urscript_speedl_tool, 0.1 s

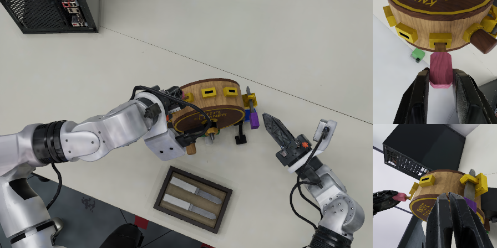R 156 760 254, -60 -2 80, 38 87 30, 0. L -26 701 280, 37 73 58, -83 54 -14, 22. Camera 942, 0 95 30, 100 0 0

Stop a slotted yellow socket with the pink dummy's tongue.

speedl(in_tool([0.000, 0.000, 0.000, 0.00, 0.00, 0.00]), a=5) # right
rq_move(255) # right
speedl(in_tool([0.015, 0.001, 0.018, 0.00, 0.00, 0.00]), a=5) # left
rq_move(255) # left
